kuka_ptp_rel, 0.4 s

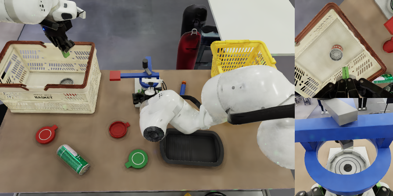R joints 16 26 24 -120 -118 136 139, 587 -34 51, 87 2 -50, 2 -100 0, 88. L joints -40 10 32 -93 -6 105 28, 611 289 267, 3 -1 -100, -57 -82 0, 0. Camera -10 -4 864, 57 -2 -82, -2 -100 2

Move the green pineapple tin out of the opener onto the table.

R: PTP_REL {A1 0.00, A2 -0.08, A3 -0.01, A4 -0.10, A5 -0.02, A6 0.00, A7 0.05}
R: GRIP(47.2)
L: PTP_REL {A1 -0.04, A2 0.46, A3 0.31, A4 0.55, A5 -0.32, A6 -0.54, A7 -1.50}
L: GRIP(40.1)
